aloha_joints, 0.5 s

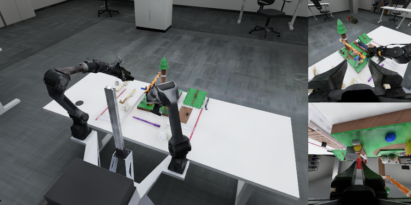R joints 46 118 -64 -79 45 -61, 402 -84 85, 81 -22 -55, 22 97 -6, 12. L joints -6 68 -48 -61 37 71, 323 132 277, 63 -57 -53, -68 -73 0, 58. Camera -614 -423 926, 72 31 -62, 38 -92 -1
[-0.112, 1.191, -0.846, -1.068, 0.644, 1.240, 0.59, 0.808, 2.063, -1.118, -1.374, 0.783, -1.064, 0.12]

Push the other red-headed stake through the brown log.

[-0.112, 1.191, -0.846, -1.068, 0.644, 1.240, 0.59, 0.817, 2.089, -1.096, -1.416, 0.790, -0.995, 0.00]
